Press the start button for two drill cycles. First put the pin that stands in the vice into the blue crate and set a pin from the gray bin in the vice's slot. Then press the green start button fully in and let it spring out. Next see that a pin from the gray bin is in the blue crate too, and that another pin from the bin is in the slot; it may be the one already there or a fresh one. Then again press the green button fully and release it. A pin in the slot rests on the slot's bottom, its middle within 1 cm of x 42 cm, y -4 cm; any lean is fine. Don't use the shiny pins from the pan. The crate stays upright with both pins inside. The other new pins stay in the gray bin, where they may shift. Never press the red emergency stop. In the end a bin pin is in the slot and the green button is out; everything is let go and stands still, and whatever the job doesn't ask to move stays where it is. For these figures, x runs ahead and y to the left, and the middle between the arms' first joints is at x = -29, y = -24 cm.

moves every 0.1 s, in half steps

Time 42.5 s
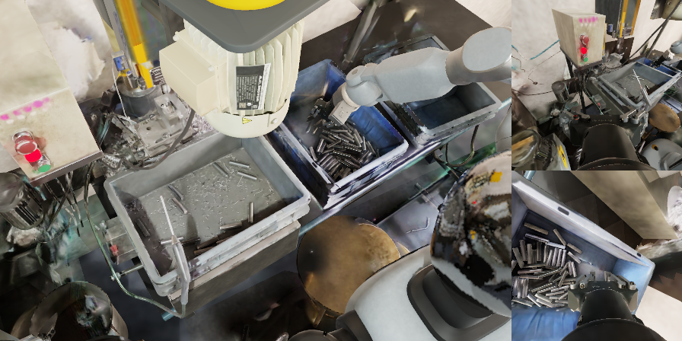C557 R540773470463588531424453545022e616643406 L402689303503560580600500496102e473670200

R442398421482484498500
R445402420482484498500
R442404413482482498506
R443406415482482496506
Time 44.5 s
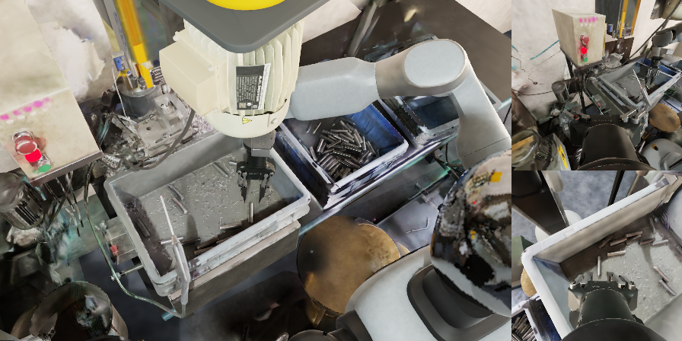C557 R495751387492595469400491501033e582644399 L402689303503560580600500496102e473670200

Re506518510
hold
hold
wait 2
R498512502500500500492
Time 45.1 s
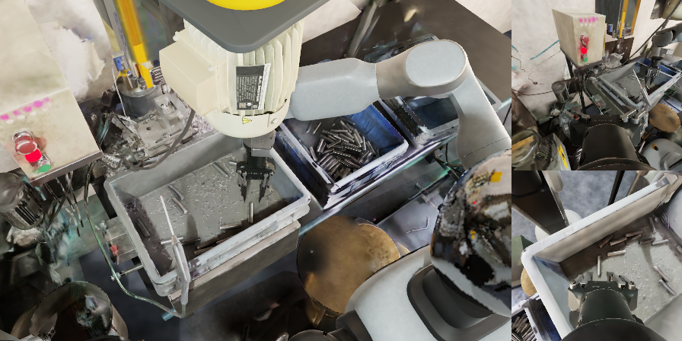C557 R495751387491595469400491501032e583646400 L402689303503560580600500496102e473670200

R495524503500500500492
R496530501500500500492
R498530498e507544516
R498520498500500500475e514544518
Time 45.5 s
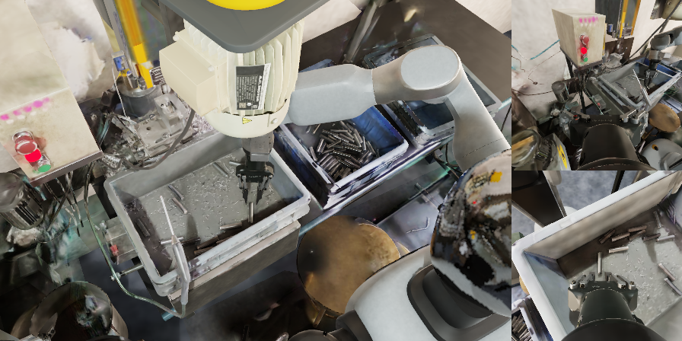C557 R495756388492595470400492501019e583651401 L402689303503560580600500496102e473670200

R497506493498502502476
R497498497500500502486
R498498498500500502491
R498498500500500502491
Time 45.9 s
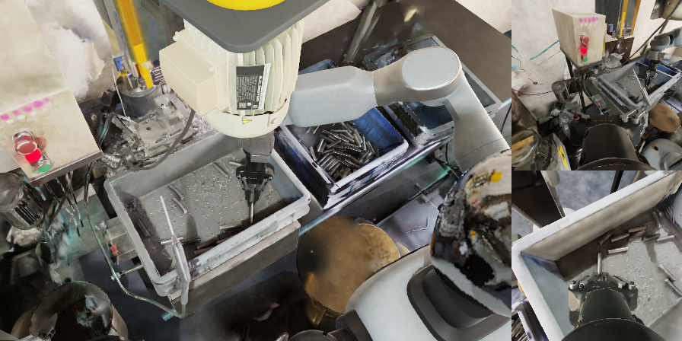C557 R494757388491595469400491501010e584653402 L402689303503560580600500496102e473670200

R500500500500500500491
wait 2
R498482502505496507491
R496464501511494513491
R488448509523492524491
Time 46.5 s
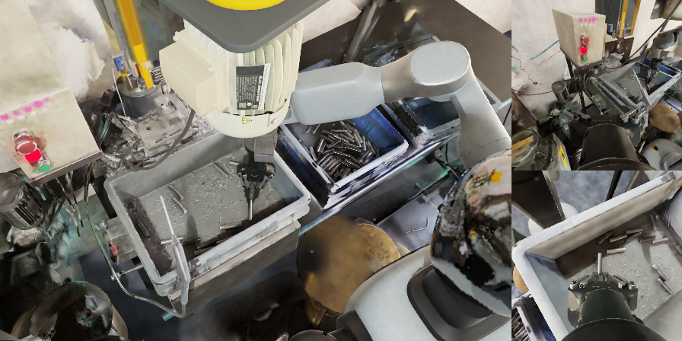C557 R493752389484596476401483498010e588649403 L402689303503560580600500496102e473670200

R480442514531488534491e569466512
R475448521541484538491e569476512
R464458525544482541491
R461460526549480536491
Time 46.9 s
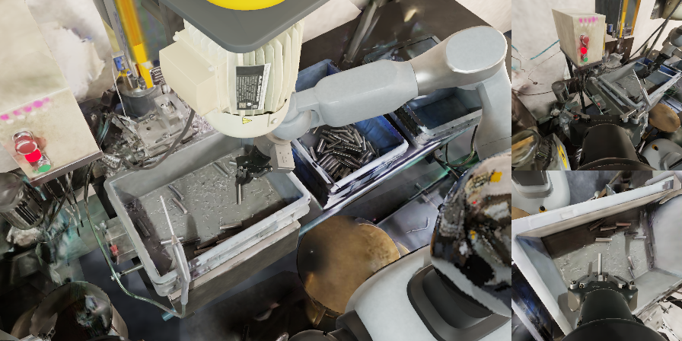C557 R486743395461592499410462481010e599643404 L402689303503560580600500496102e473670200

R461458534553482530491
R457448537556482525490
R452442538558484524491e488482489
R446432537559484522491e478486489
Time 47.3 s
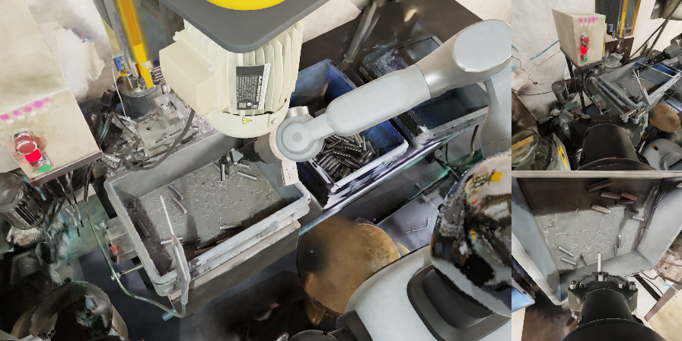C557 R474729407439572533424459449010e598636401 L402689303503560580600500496102e473670200

R445430535558484517490
R442422540562486516491
R441420544562488516491e455488480
R442424546562488516491e458506488
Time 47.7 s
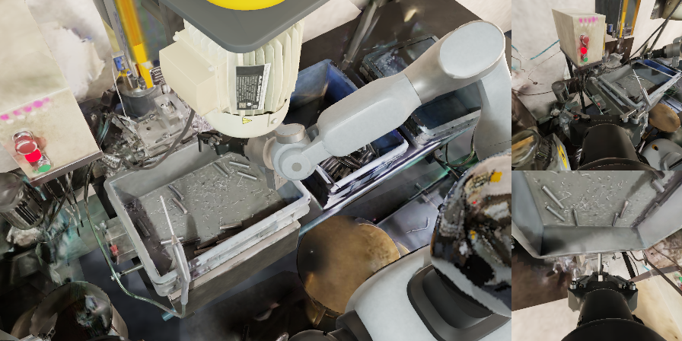C557 R461711415426542553435479427010e590633396 L402689303503560580600500496102e473670200

R443432551560490518491
R447452552557492513491
R452464557553494512491e468560515
R468486550537496508490e487572528
